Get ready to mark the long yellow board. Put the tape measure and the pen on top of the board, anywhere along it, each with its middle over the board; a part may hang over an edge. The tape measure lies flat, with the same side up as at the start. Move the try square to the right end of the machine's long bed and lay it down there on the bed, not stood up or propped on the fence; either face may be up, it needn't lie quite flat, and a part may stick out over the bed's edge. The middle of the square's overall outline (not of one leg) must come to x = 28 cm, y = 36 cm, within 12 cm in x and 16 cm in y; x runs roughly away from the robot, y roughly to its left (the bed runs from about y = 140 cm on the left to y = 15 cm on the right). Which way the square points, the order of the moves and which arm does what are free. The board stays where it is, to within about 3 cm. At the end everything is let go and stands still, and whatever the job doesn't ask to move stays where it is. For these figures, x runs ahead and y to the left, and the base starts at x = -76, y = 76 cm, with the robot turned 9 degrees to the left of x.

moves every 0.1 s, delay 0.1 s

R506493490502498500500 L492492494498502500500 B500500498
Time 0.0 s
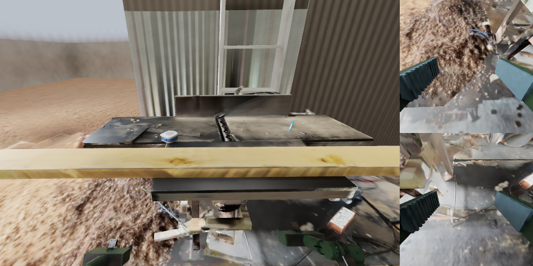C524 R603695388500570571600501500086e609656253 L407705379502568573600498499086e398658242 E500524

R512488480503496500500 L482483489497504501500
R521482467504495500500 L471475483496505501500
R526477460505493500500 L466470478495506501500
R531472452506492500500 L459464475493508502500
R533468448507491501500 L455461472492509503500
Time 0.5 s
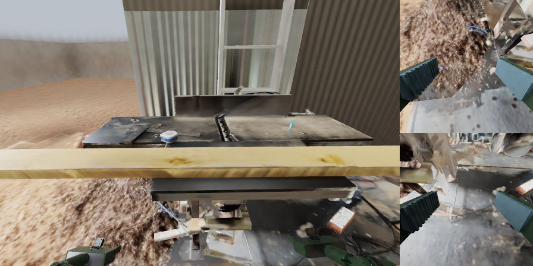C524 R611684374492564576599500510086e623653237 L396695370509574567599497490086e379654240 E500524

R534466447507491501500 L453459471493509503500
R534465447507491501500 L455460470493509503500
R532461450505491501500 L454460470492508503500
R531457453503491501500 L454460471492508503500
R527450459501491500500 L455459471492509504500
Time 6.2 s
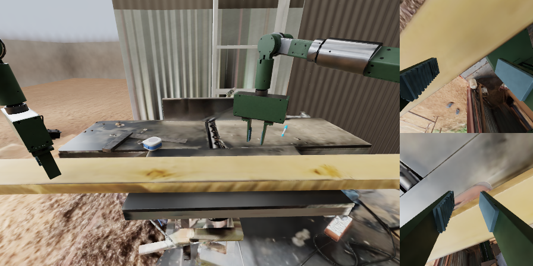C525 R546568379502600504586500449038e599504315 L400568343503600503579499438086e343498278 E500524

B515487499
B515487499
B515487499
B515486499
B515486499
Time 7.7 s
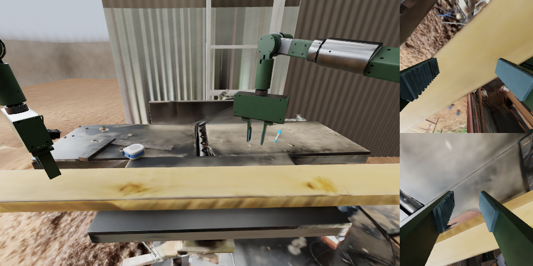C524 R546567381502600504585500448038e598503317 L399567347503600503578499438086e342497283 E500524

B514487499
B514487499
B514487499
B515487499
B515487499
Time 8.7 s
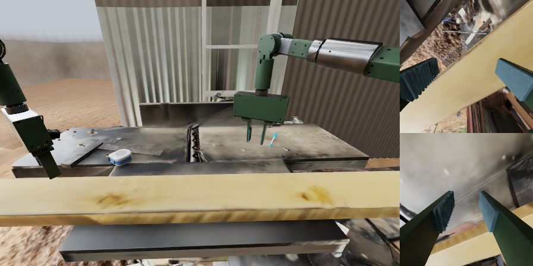C525 R547569382502600504586500449038e600505318 L400569345503600503579499439086e343499281 E500524

B515487499
B515487499
B515487499
B515487499
B515487499
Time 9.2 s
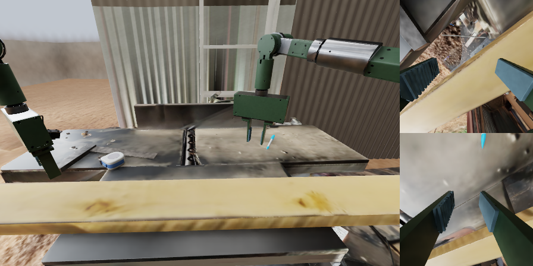C525 R548569381502600504586500449038e601504317 L401568345503600503579499439086e345498280 E500524

B515487499
B515487498
B515486499
B515486499
B515486499
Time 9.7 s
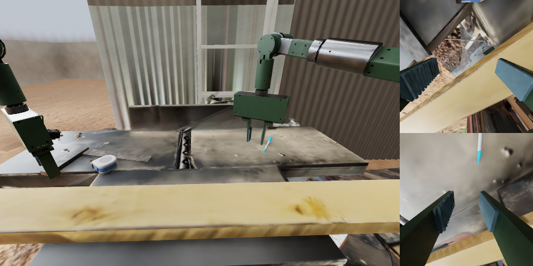C525 R545568380502600504586500449038e598504316 L399568344503600503579499438086e342498279 E500524

B515487499
B515487499
B515487499
B515487499
B515487498
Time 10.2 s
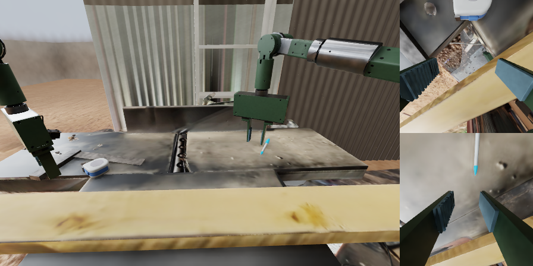C525 R544571386502600504586500449038e597507322 L398571350503600503579499438086e341501285 E500524

B515487498
B514487499
B514487499
B514487499
B515487499
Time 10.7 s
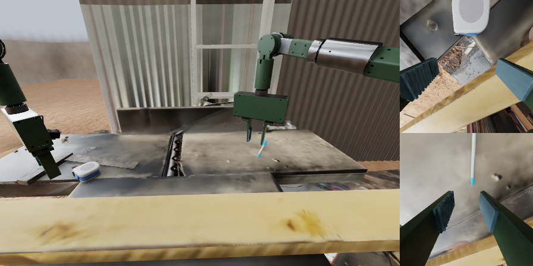C525 R547572384502600504586500449038e600508320 L401571348503600503579499438086e344502283 E500524

B515487499
B515487499
B515487499
B515487499
B515487499
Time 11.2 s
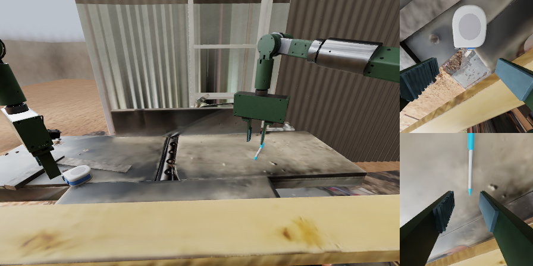C525 R545570381502600504586500449038e599505318 L399569344503600503579499439086e343499279 E500524

B515487499
B515487499
B515487498
B515487498
B515487499
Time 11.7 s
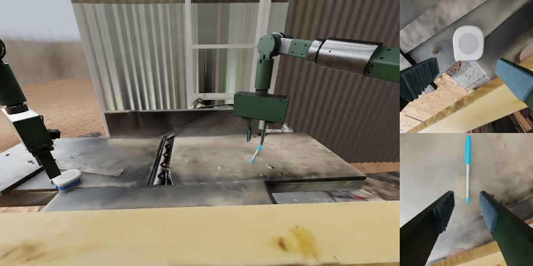C525 R550569381502600504586500449038e603505318 L403569345503600503579499438086e346499281 E500524

B515487499
B515487499
B515487499
B511490499
B507493499
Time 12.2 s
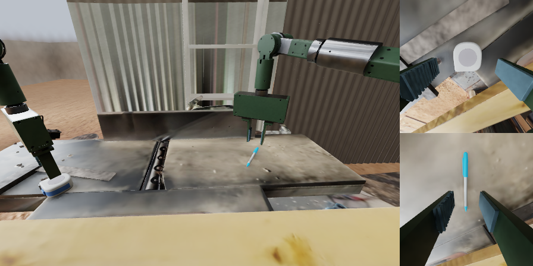C525 R550568380502600504586500449038e603504316 L403568344503600503579499438086e346498280 E500524

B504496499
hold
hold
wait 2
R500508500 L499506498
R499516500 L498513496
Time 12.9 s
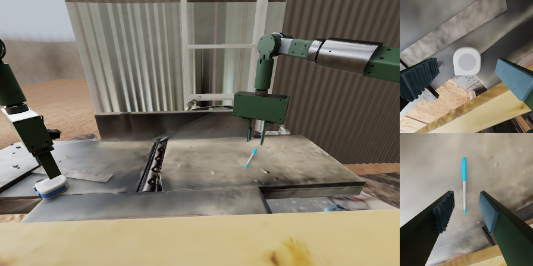C525 R545575381502600504586500449038e598511319 L398574344503600503579500439086e341505279 E500524

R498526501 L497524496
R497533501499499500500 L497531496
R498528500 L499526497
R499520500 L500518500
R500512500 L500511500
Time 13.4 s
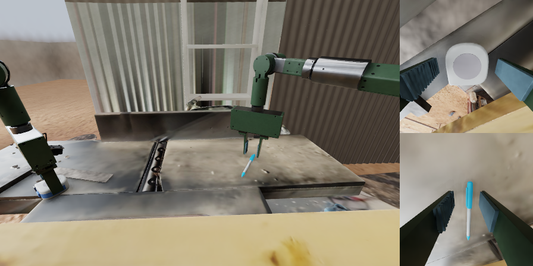C525 R543588381502600503587500450038e600515321 L397586343503600503579500439086e338509280 E500524

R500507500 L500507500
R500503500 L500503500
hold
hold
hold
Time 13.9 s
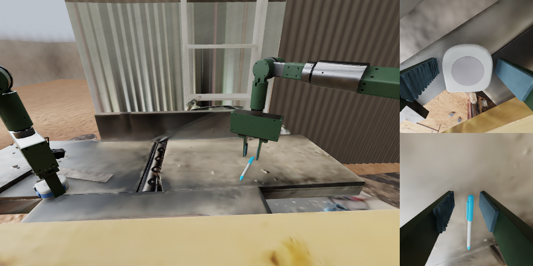C525 R543590381502600503587500450038e600516321 L397588343503600503579500439086e338510281 E500524

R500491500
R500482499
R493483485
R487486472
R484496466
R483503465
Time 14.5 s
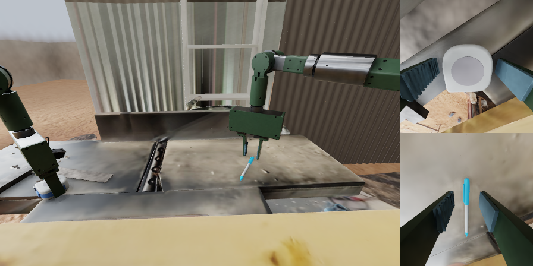C525 R540585374503600502586499449038e601512319 L397588343503600503579499439086e338510281 E500524

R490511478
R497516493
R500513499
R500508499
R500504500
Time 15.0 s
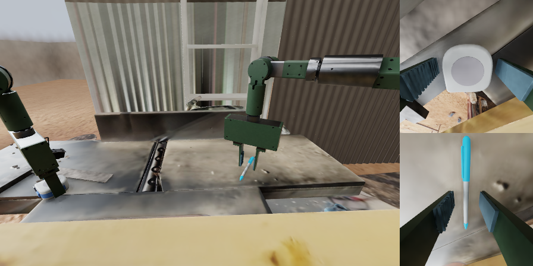C525 R536589366502600503587500450038e603510318 L397588343503600503579499439086e338510281 E500524

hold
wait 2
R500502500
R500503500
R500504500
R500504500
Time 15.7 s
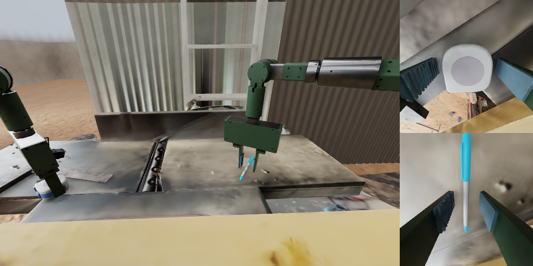C525 R536591366502600503587500450038e603511318 L397588343503600503579499439086e338510281 E500524

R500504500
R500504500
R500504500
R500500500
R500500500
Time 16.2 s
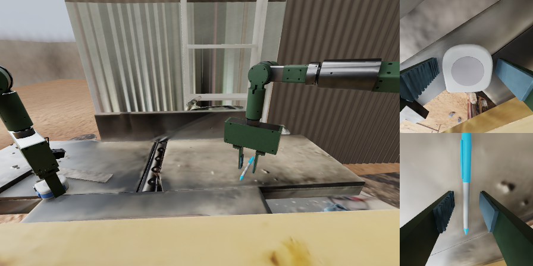C525 R536592366501600503586501450038e603511318 L397588343503600503579499439086e338510281 E500524

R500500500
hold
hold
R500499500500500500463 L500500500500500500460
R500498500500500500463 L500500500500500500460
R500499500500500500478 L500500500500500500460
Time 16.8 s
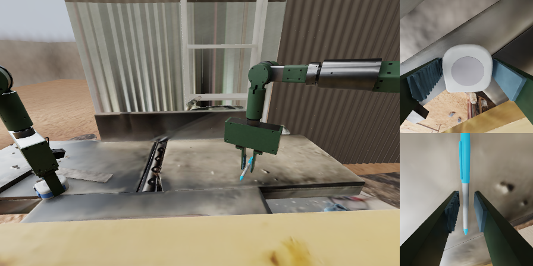C525 R536592366501600503586500449016e603511318 L397588343503600503579499439065e338510281 E500524

R500500500500500500493 L500500500500500500460
R500500500500500500493 L500500500500500500460
R500499500500500500493 L500500500500500500460
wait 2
R500496500 L500497500
R500491500 L500494500
R500481500 L500486500
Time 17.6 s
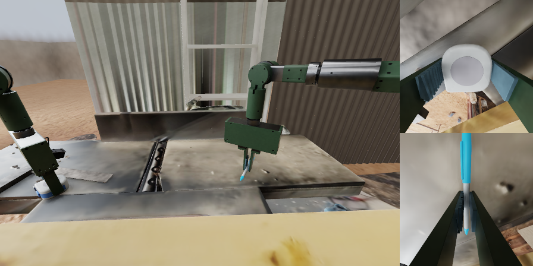C525 R536591366502600503586500449009e603511318 L397588343503600503579499439060e338509280 E500524

R500473500 L500480499
R493466487500499500493 L500471496
R487464473500497500493 L499465492500501500490
R479478455500495500493 L498474476500504500490
R474494443501495500493 L497484460500506500490
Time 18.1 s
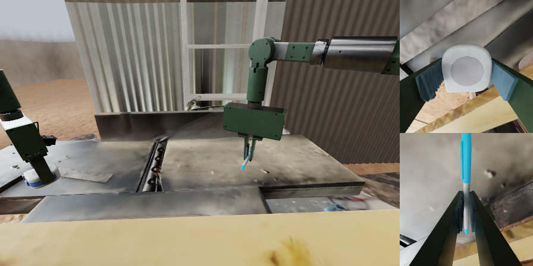C525 R532577356502600502588499452009e601503312 L397574338503600503578499438060e337507275 E500524

R472499438501494500493 L496493453501507500490
R472498438500494500493 L496497453501507500490
R472499438500494500493 L496499452500506499490
R472499438500494500493 L496498452500506499490
R472499438501494500493 L496499453501507500490
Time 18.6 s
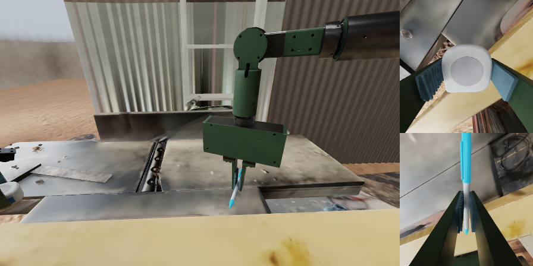C525 R518577326502600503592499461009e596495305 L395573315504600502571499429060e329511262 E500524

R472499438501494500493 L496499453501507500490
R477502449500494500493 L497505463501505499490
R482505459500495500493 L497510473501504500490
R489511476 L498513486
R495517489 L500514495
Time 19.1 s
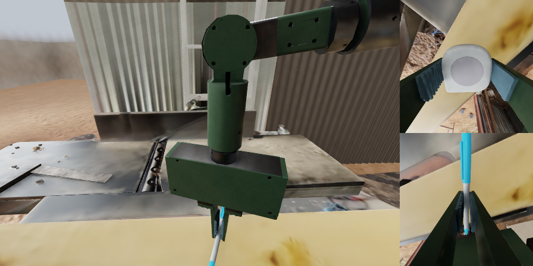C525 R506578300501600503595500469009e587489297 L393576296504600502563500422060e321519252 E500524

R499514496 L500510499
R500510499 L500507500
R500506500 L500504500
R500503500 L500502500
hold
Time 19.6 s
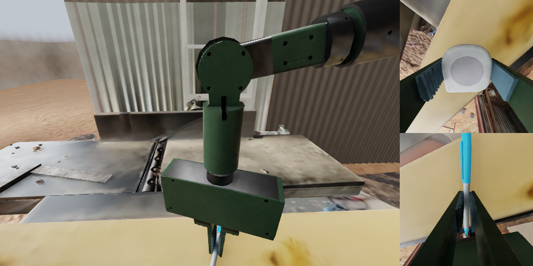C525 R505583298501600504595501470009e584489297 L393579295503600503562500422060e320522252 E500524

Le498504503
Le498504503
hold
hold
hold
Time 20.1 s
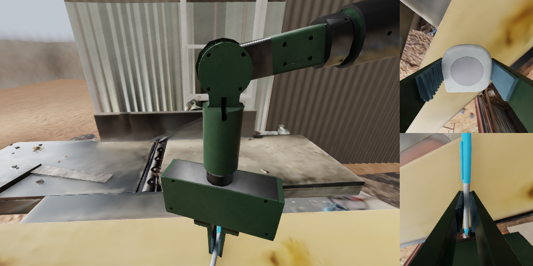C525 R505583298501600504595501470009e584489297 L393579295504600503563500422060e320523253 E500524

R500500500500500500520 L500500500500500500527
R500500500500500500520 L500500500500500500527
R500500500500500500511 L500500500500500500520
hold
hold
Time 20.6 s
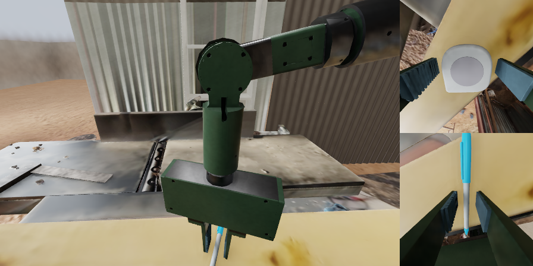C525 R505583298501600504595501470028e584489297 L393580295504600503563500422086e320522253 E500524

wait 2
R500498500 L500492500
R500496500 L500483500
R500493500 L499469502500499499500
R500490500 L497458505
R500487500 L485467527504492496500
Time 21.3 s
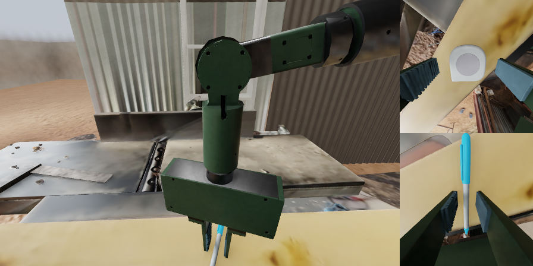C525 R505582298501600504595500470028e584489297 L393571296504600502564499423086e320521252 E500524

R500485500 L474481548508485492500
R500485500 L469494557510482490500
R500485500 L468502558510481491500
R500484500500500500517 L468509559510482492495
R500484500500500500517 L468514558511482493495
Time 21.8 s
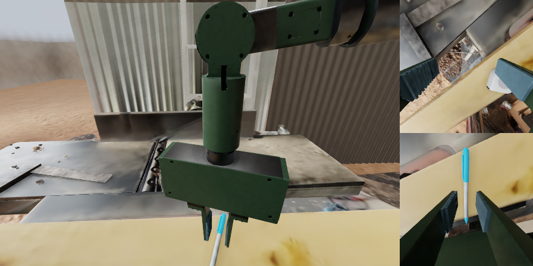C525 R505574298501600503595500470039e585487294 L377564325515596524584500446083e316531253 E500524

R500485500500500500522 L468518557512482494492
R500485500500500500516 L468519557512483494493
R500486500500500500522 L472519550510485495491
R500487500500500500517 L475519544509486497493
R500490500500500500514 L482515533507490498494
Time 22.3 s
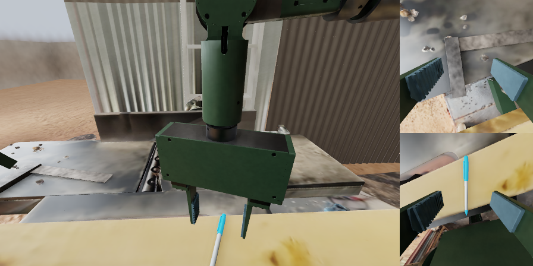C525 R505566298502600503595500469078e586485292 L362573353513587547597500474071e312543254 E500524

R500493500500500500508 L486512524505493499500
R500497500 L493506513503496499500
L498502503
hold
Le501495499
